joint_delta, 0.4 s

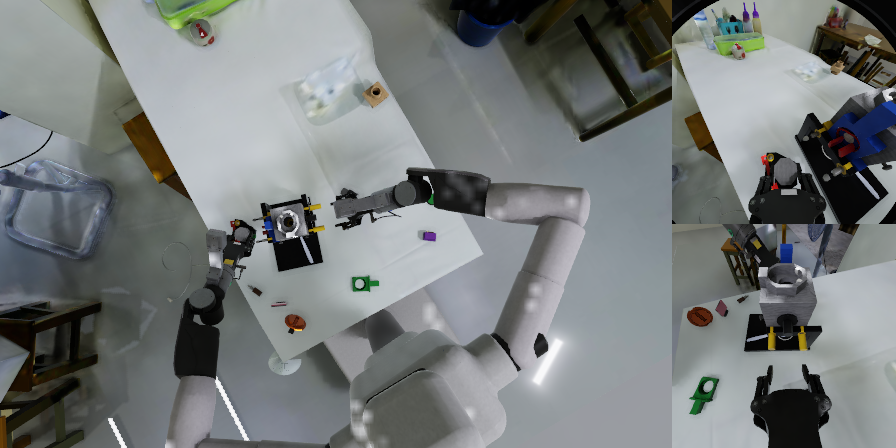R joints 84 59 -111 -103 65 17 21, 432 -84 117, 26 66 -71, 93 -37 -1, 54. L joints -76 56 107 -86 -79 16 -12, 534 180 77, 48 -52 -71, -68 -73 7, 40. Camera 352 -34 1318, 5 -2 -100, -55 -84 -1

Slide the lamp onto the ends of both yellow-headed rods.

R500500500500500499500499 L504508470580391518366460
